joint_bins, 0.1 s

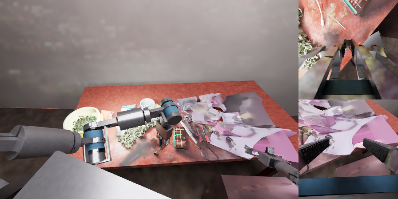R joints 111 -75 -87 -78 19 53 -9, 626 -402 104, 74 1 -68, 2 -100 1, 92. L joints -126 -103 146 -62 -22 93 -23, 476 97 75, 1 -1 -100, -53 -85 0, 14. Torso joints 110. Base. Head 21 43. Camera 47 20 855, 68 25 -68, 35 -94 0

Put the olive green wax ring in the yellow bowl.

128 128 128 128 128 128 128 251 127 136 125 111 124 140 128 9 128 128 128 128 128 128
